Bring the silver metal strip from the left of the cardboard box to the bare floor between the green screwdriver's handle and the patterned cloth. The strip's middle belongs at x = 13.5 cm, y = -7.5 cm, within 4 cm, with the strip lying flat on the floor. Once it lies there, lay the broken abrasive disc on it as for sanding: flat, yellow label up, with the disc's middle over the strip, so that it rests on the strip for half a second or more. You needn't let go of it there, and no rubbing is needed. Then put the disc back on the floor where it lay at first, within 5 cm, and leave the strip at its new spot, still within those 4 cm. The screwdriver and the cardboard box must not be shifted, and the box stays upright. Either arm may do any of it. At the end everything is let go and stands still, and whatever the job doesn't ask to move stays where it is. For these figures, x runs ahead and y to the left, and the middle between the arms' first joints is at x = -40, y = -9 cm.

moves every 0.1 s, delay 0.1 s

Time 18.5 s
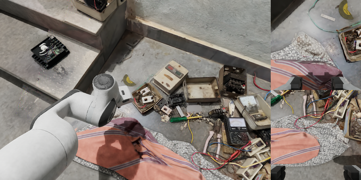C565 R590670219503600502588499452079e534587116 L475699316501600501591499541039e442581224

L501532544499471501500
L500532544499472501500
L499532545499472501500
L499532545500472501500
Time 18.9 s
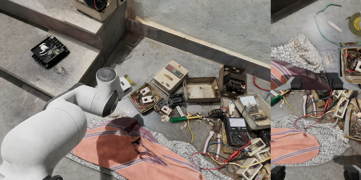C565 R590670219503600502588499452079e534587116 L476706327501600500576499565039e446585236

L498533545500472501500
L499534545500472501500
L499535546500472501500
L500536546500472500500
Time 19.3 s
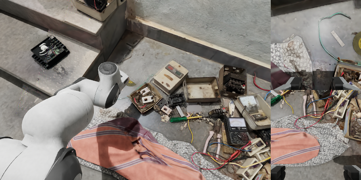C565 R590670219503600502588499452079e534587116 L475713338500600500556500583039e449591248

L501537545500472500500
L503540544500471500500
L504542544500471500500
L504544541500473500500
